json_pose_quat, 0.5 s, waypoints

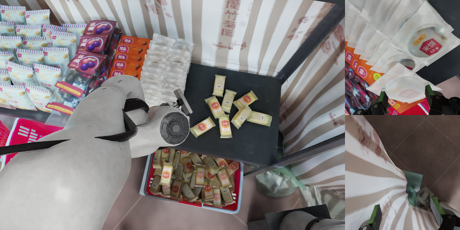R 346 -506 813, 46 1 -89, 4 -100 1, 88. L 437 137 510, 40 23 -89, -77 -44 -46, 67. Camera 154 87 1320, 33 -5 -94, -15 -99 0
{"right": {"position": [0.346, -0.506, 0.813], "rotation": [0.002, 0.972, 0.020, 0.236], "gripper": 0.088}, "left": {"position": [0.437, 0.137, 0.510], "rotation": [0.206, -0.840, 0.488, -0.119], "gripper": 0.067}}

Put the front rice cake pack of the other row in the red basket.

{"left": {"position": [0.399, 0.283, 0.587], "rotation": [0.149, -0.753, 0.640, -0.026], "gripper": 0.066}}
